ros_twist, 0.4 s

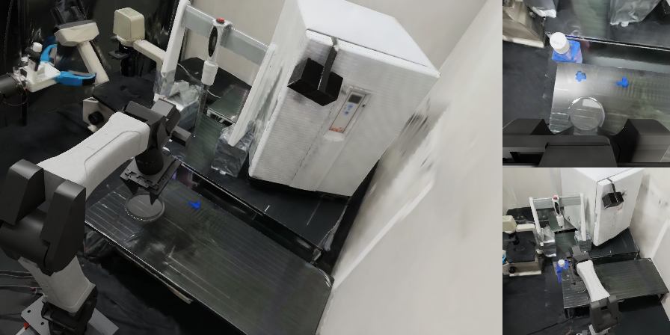R 261 61 58, 34 7 -94, 16 -99 -2, 47. Camera -181 -294 699, 73 22 -64, 49 -82 28

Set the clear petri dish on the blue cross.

twist: {linear: {x: 0.000, y: 0.000, z: 0.000}, angular: {x: 0.01, y: -0.01, z: 0.00}}
gripper: {position: 0.048}
